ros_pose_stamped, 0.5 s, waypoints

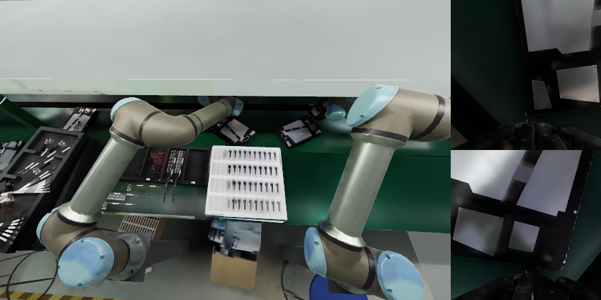R 771 -469 -1, 14 10 -98, 75 64 18, 0. L 809 71 2, 5 -6 -100, -69 72 -8, 0. Camera 70 9 907, 45 5 -89, 4 -100 -3
right_pose: {position: {x: 0.7710, y: -0.4692, z: -0.0006}, orientation: {x: 0.415, y: 0.905, z: 0.077, w: 0.044}}
right_gripper: {position: 0.0000}
left_pose: {position: {x: 0.8094, y: 0.0709, z: 0.0020}, orientation: {x: -0.371, y: 0.928, z: -0.037, w: 0.014}}
left_gripper: {position: 0.0004}

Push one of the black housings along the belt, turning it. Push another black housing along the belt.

right_pose: {position: {x: 0.7749, y: -0.4586, z: 0.0115}, orientation: {x: 0.411, y: 0.905, z: 0.098, w: 0.051}}
right_gripper: {position: 0.0002}
left_pose: {position: {x: 0.8107, y: 0.0424, z: 0.0121}, orientation: {x: -0.354, y: 0.935, z: -0.027, w: 0.000}}
left_gripper: {position: 0.0002}
